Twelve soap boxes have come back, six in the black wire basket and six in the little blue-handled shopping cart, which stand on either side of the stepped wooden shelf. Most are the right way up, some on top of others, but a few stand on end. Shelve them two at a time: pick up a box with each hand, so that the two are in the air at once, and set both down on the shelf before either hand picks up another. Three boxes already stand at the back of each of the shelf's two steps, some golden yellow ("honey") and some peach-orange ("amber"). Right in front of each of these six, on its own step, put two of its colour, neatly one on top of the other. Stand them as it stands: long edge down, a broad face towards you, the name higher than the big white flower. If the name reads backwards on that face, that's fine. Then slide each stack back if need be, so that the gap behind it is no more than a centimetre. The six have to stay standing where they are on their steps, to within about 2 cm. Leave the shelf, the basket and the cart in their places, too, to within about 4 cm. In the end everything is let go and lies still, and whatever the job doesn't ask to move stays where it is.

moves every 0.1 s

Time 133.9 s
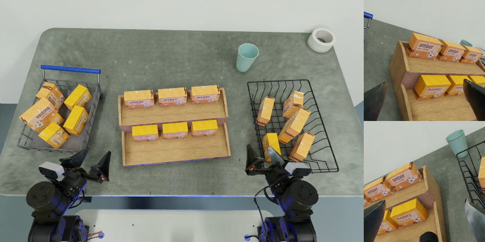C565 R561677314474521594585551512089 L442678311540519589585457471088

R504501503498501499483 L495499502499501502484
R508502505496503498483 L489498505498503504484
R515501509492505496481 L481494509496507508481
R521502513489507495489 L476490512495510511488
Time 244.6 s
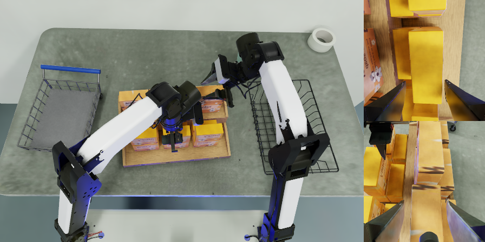C565 R520668356430571499490491599045 L494685329500599512510512401045

R517486479 L462487492
R521490474 L463492491
R522496472 L463497492
R515498481 L476498495
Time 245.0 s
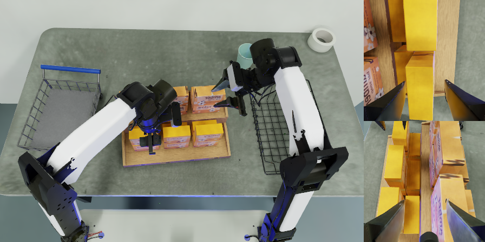C565 R527664347430572499491492599045 L479682325499599512510512401045

R514499482501499500516 L477498495500500499517
R516500477500499500516 L471499493500501499517
R518499476501499500509 L467498493500500499509
R513499482 L478498495
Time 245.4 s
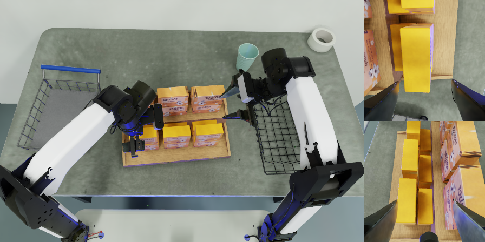C565 R533664339431572499490491599061 L468681323499599512511512401061

R511500485 L483500496
R509500486 L484500496
R509499486 L484499497
R507499489 L488499497
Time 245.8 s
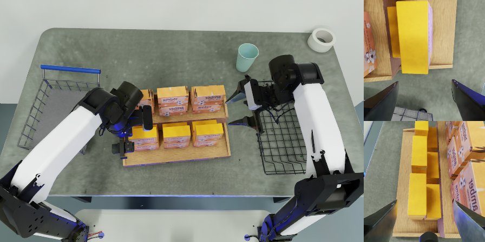C565 R536664334431572500490491599061 L461681322499599512511512401061

R506500491 L491500497
R504500493 L494500497
R503499493 L495500498
R504499493 L495500498
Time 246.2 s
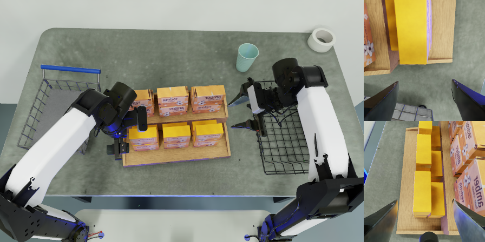C565 R538664332431572499490491599061 L458681321499599512511512401061

R504500493 L494499498
R504500493 L494499497
R503499494 L496500498
R501499496 L499500498
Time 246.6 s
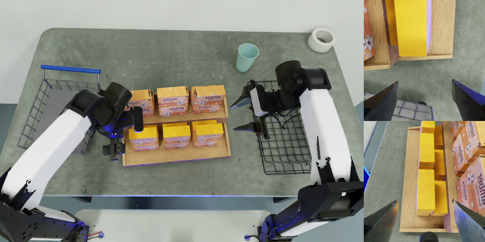C565 R539664330431572500490491599061 L456681321499599512511512401061

R500500497
R500500498
hold
hold
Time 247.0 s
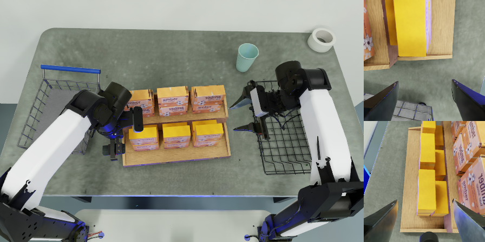C565 R539664330431572499489491599061 L456681321500599512510512401061

hold
hold
hold
hold
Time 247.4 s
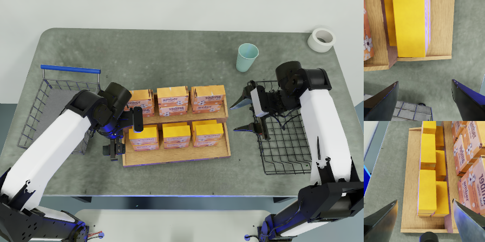C565 R539664330430572499489491599061 L456681321500599512510512401061

hold
hold
hold
hold
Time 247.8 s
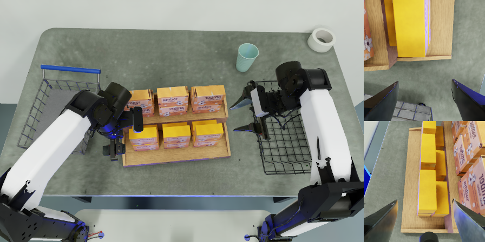C565 R539664330430572499489491599061 L456681321500599512510512401061

hold
hold
hold
hold
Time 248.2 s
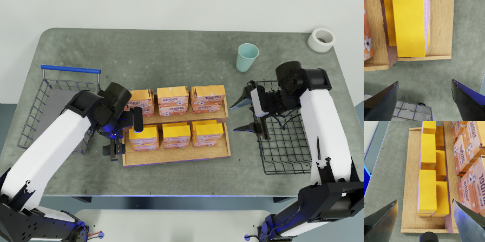C565 R539664330430572499489491599061 L456681320500599512510512401061

hold
hold
hold
hold
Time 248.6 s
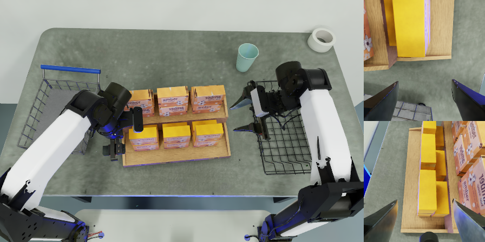C565 R539664330430572499489491599061 L456681320500599512510512401061

done
